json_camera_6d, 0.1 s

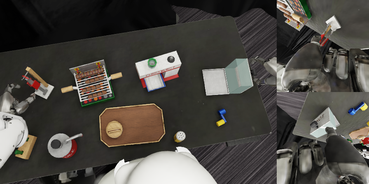R 473 -82 992, -18 6 98, 15 99 -4, 58, tips -48 -68 203, -46 -138 202, -17 -80 100, 3 -81 93, 21 -87 83. L -451 4 989, 30 -31 90, -88 -45 14, 58, tips -41 70 200, -41 141 201, -12 80 100, 8 81 93, 26 87 83. Camera 1070, 0 -30 -95
{"right": {"position": [0.473, -0.082, 0.992], "rotation": [0.972, -0.140, 0.190, 0.149, 0.988, -0.036], "gripper": 0.058, "thumb": [-0.048, -0.068, 0.203], "index": [-0.046, -0.138, 0.202], "middle": [-0.017, -0.080, 0.100], "ring": [0.003, -0.081, 0.093], "little": [0.021, -0.087, 0.083]}, "left": {"position": [-0.451, 0.004, 0.989], "rotation": [-0.360, 0.838, 0.411, -0.884, -0.447, 0.137], "gripper": 0.058, "thumb": [-0.041, 0.070, 0.200], "index": [-0.041, 0.141, 0.201], "middle": [-0.012, 0.080, 0.100], "ring": [0.008, 0.081, 0.093], "little": [0.026, 0.087, 0.083]}}

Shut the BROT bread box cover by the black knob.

{"right": {"position": [0.493, -0.081, 1.008], "rotation": [0.982, -0.031, 0.184, 0.040, 0.998, -0.044], "gripper": 0.057, "thumb": [-0.049, -0.067, 0.203], "index": [-0.046, -0.138, 0.202], "middle": [-0.017, -0.080, 0.100], "ring": [0.003, -0.081, 0.093], "little": [0.021, -0.087, 0.083]}, "left": {"position": [-0.451, 0.004, 0.989], "rotation": [-0.362, 0.836, 0.412, -0.883, -0.449, 0.137], "gripper": 0.057, "thumb": [-0.041, 0.070, 0.201], "index": [-0.041, 0.141, 0.201], "middle": [-0.012, 0.080, 0.100], "ring": [0.008, 0.081, 0.093], "little": [0.026, 0.087, 0.083]}}
